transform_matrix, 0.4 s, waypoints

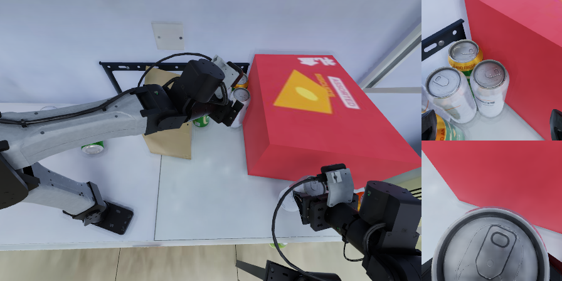R 206 -220 185, 57 35 -75, 52 -85 -1, 67. L 375 49 236, 77 -35 -53, -41 -91 1, 91. Camera 7 0 693, 44 9 -89, 32 -95 6
right matrix: 0.639 0.519 0.567 0.206 0.383 -0.854 0.351 -0.220 0.667 -0.008 -0.745 0.185; gripper: 0.067
left matrix: 0.489 -0.410 0.770 0.375 -0.215 -0.912 -0.349 0.049 0.845 0.005 -0.534 0.236; gripper: 0.091

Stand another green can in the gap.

right matrix: 0.639 0.450 0.624 0.208 0.326 -0.893 0.311 -0.097 0.697 0.005 -0.717 0.194; gripper: 0.026
left matrix: 0.752 -0.134 0.645 0.336 -0.022 -0.984 -0.178 0.185 0.659 0.119 -0.743 0.267; gripper: 0.092
